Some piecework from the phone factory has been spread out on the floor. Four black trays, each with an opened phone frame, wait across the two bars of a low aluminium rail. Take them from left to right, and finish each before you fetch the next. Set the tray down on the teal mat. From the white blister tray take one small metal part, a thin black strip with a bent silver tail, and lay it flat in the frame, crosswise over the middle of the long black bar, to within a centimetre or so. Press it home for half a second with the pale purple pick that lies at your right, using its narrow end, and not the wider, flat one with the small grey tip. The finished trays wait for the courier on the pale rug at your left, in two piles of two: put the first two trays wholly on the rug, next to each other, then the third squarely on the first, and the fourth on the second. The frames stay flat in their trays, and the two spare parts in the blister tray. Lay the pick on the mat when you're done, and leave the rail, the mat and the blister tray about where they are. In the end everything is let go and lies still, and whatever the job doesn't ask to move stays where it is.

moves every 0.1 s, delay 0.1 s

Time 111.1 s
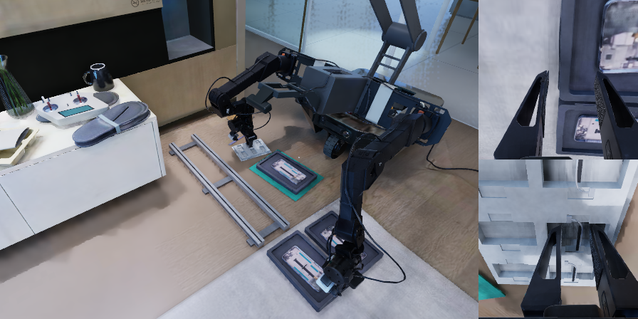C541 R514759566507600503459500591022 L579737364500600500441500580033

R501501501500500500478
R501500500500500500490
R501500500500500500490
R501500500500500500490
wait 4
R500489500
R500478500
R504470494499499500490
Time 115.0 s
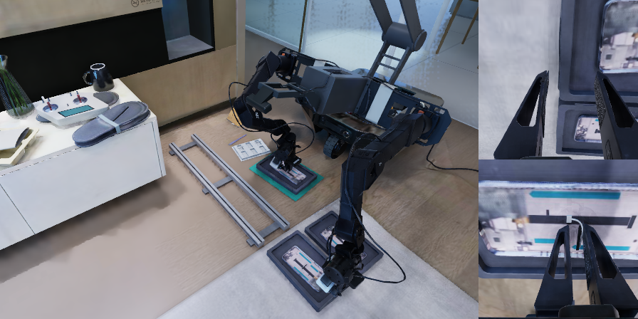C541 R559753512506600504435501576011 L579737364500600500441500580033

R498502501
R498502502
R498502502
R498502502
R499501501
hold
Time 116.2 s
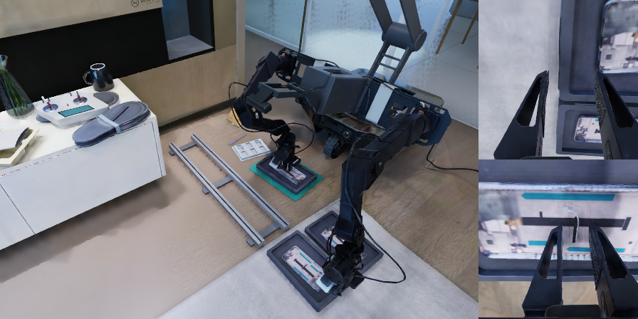C541 R558753513505600505435499576021 L579737364500600500441500580033

R485487518500499499500
R474494536
R463498548501499499500
R458498557502499499500
R456497559
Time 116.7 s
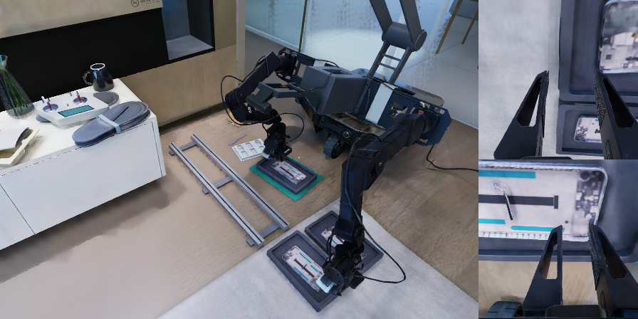C541 R548749527508600504434502575021 L579737364500600500441500580033

R457497559503499500500
R457498560504499500500
R456498559503499500500
R456497560
R456497560503500501500
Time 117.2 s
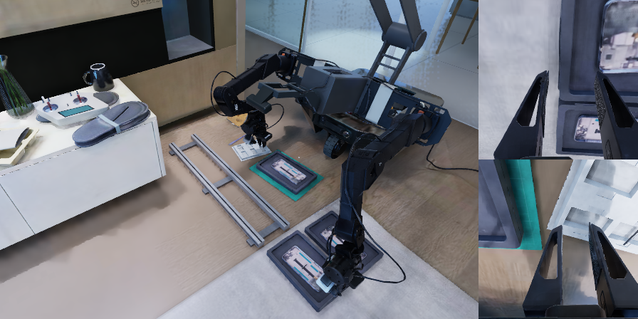C541 R528749555511599506432503573021 L579737364500600500441500580033

R457498560504500501500
R459501557504500501500
R461504554503500501500
R470508542
R477509531
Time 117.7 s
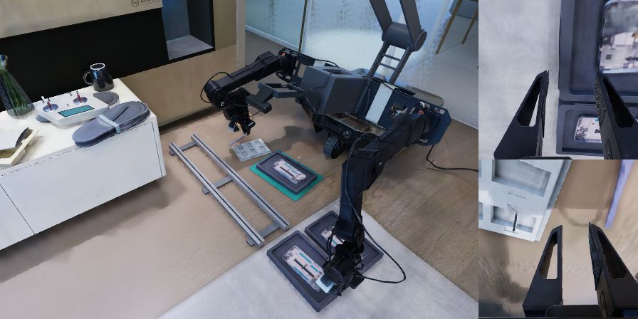C541 R509749580512599508432502573021 L579737364500600500441500580033

R489506514
R496502504
hold
hold
R502507502504499495500
R504514505508498491500
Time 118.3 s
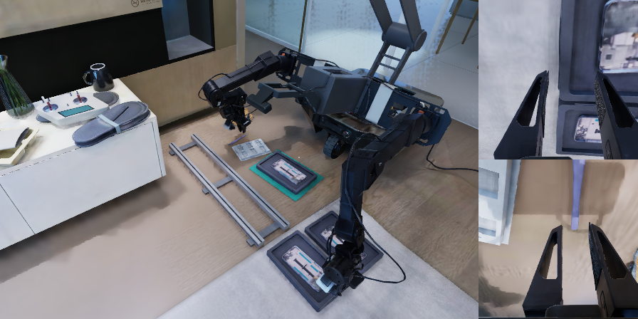C541 R506752587513599511432501574021 L579737364500600500441500580033

R501520503509498491500
R500523500509497491500
R500520497505498494500
R499516495
R501509498
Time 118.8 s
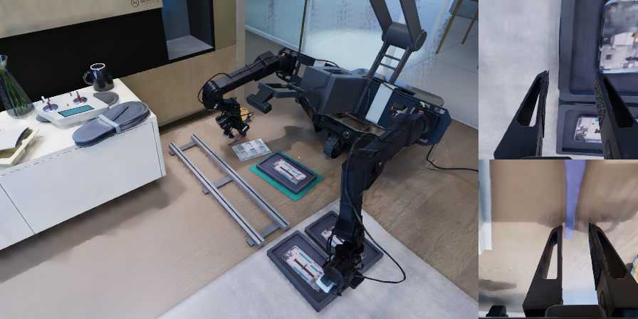C541 R506760589524594525430499572021 L579737364500600500441500580033

R502503499
R502503499
R502503498
R502503498499500500479
R502503499499500500479
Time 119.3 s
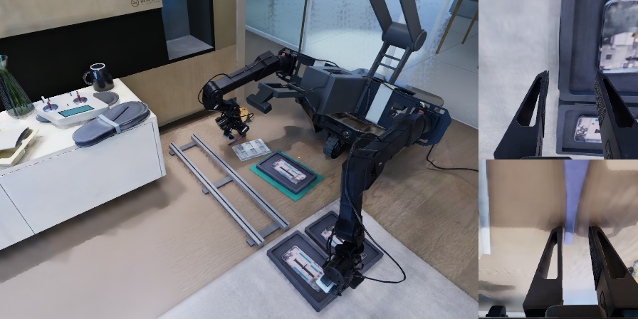C541 R506760590525594525430499571014 L579737364500600500441500580033

R503503497499500499492
R503503497499500499493
R503503497499500499493
R502503497499500499493
R502503497
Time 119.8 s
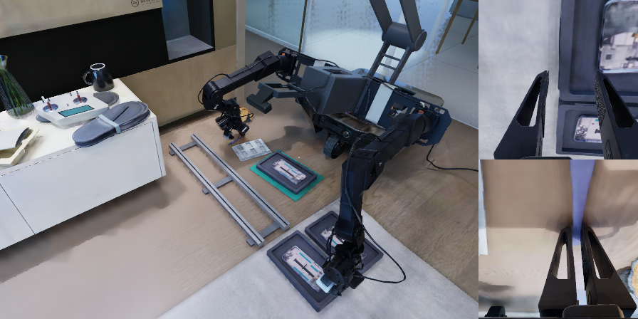C541 R506760590524593526430498571007 L579737364500600500441500580033

R502503497
R503503497
R503503497
R503502497
R503503497
R503503497
R503502497
R503491497
R503480497
R505470491498500501493
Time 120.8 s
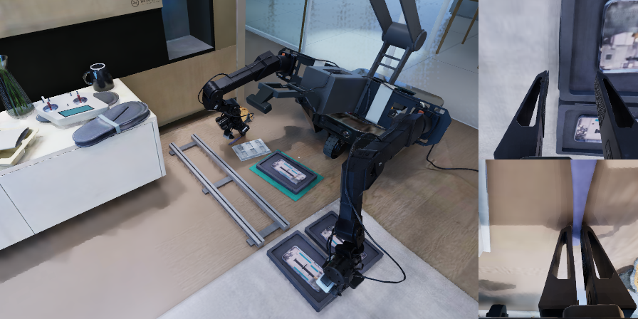C541 R507759589526593525430500572007 L579737364500600500441500580033

R507467484498500502493
R518476469497500503493
R526486455495500505493
R536493443492500504493
R538494440492500504493
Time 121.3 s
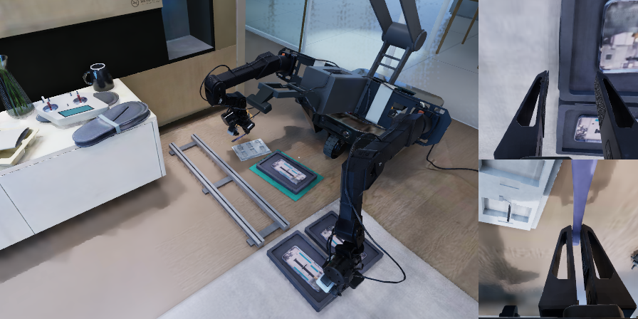C541 R513749577519596522431497572007 L579737364500600500441500580033

R539494438491500504493
R539494437491500504493
R540494438492500504493
R541495438492500504493
R539496436490501506493
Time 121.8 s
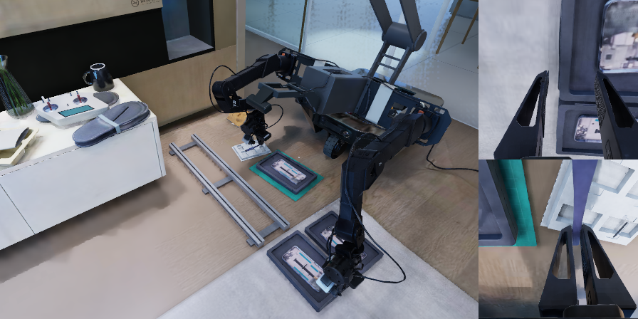C541 R530746549508599512432496573007 L579737364500600500441500580033

R539497435489501507493
R539498439488501509493
R537498442487502510493
R530498457489502508493
R522498468491501506493
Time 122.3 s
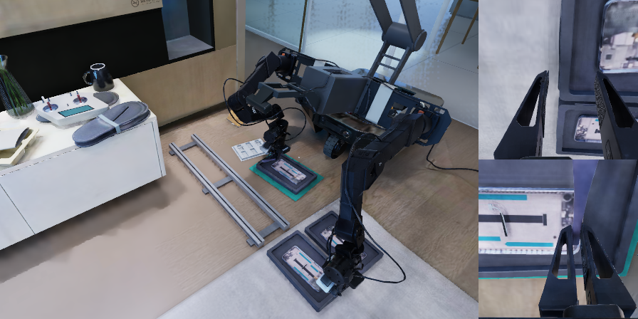C541 R546746521491599495434498575007 L579737364500600500441500580033

R511499484495501504493
R505499493
R501499498
R500499497
R500499497
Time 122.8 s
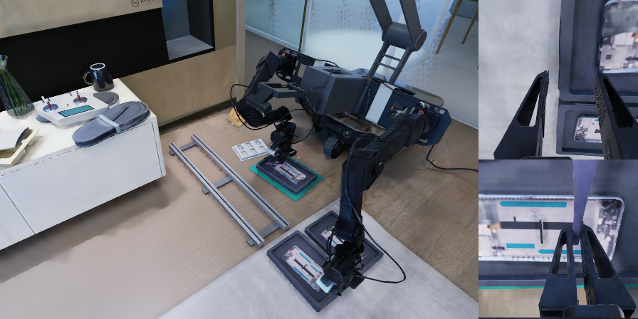C541 R550746516486598489435499576007 L579737364500600500441500580033

R501499498
R501499499
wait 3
R506504493499499500493
R511509487498499501493
R513512486498499502493
R511513489
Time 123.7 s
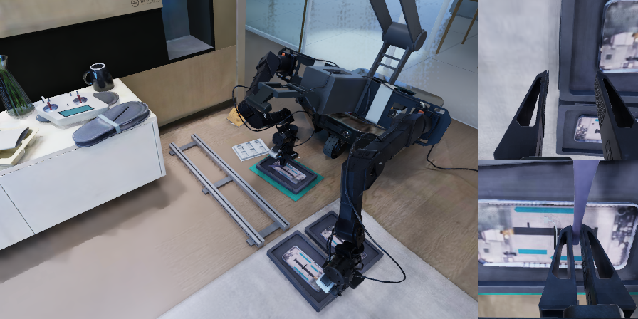C541 R552748512485598487434500575007 L579737364500600500441500580033

R506511493
R501510497
R499509500
R499508500
R498506501
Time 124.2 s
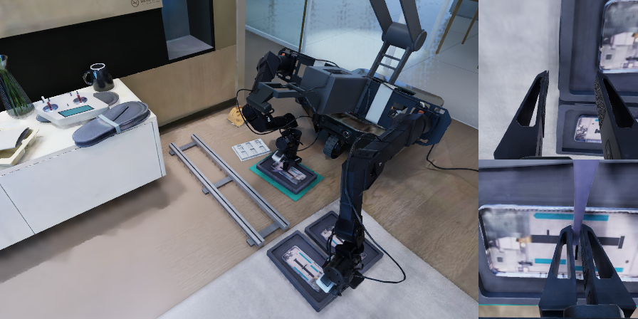C541 R555751508484598485434501575007 L579737364500600500441500580033

R498505502
R498505502
R498505502
R499505502
R499504502
R499504502
R499504502
R499504502
R499504502
R499504502
R499504502
R499504502
R496496501501499499493 L501500512
R494488500502499498493 L503500523
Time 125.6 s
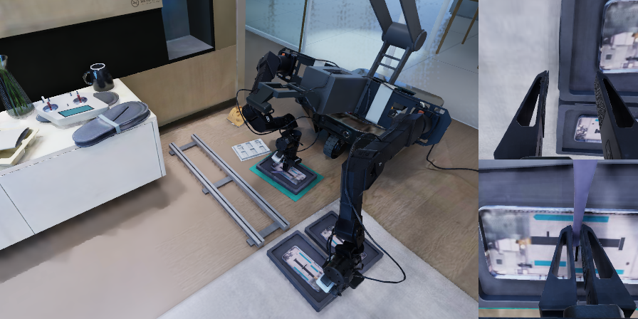C541 R555751508485598486434501575007 L579737364500600500441500580033

R490486509504499496493 L505499545501498499500
R487486516506500494493 L504498559
R481493536509499491493 L505498571502498500500
R475498550511499489493 L507499573503497500500
R468502565514499489493 L508499574503498500500
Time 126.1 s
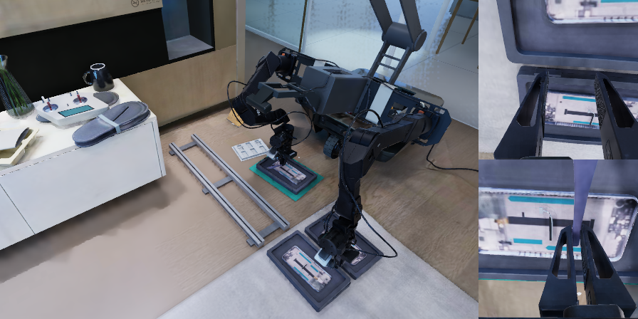C541 R550747517497600494433502574007 L582737387501600499438502578033

R467501568514498487493 L508499574502498501500
R467500568514498488493 L507499575502498501500
R467499565514499489493 L508499575502498500500
R475499551511500492493 L508498575
R480499537508500495493 L508499575503499500500
